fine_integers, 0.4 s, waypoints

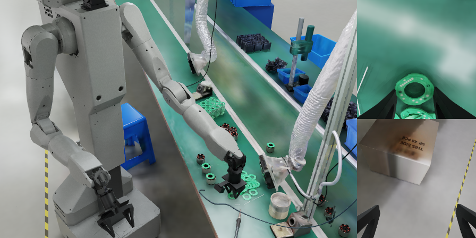R 603 -291 156, 80 -9 -59, 3 -98 18, 89. L 680 274 15, 1 0 -100, -99 12 -1, 42. Base. Camera 1449 -777 1317, -61 56 -56, 67 74 0
60280,-29051,15635,26693,1582,13345,8897,67982,27359,1514,-20763,23482,-70,4151,0,0,0

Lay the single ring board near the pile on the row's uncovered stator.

60275,-29063,15614,26707,1583,13333,8897,67629,26320,5425,-21615,22732,-50,3053,-10,-3,1
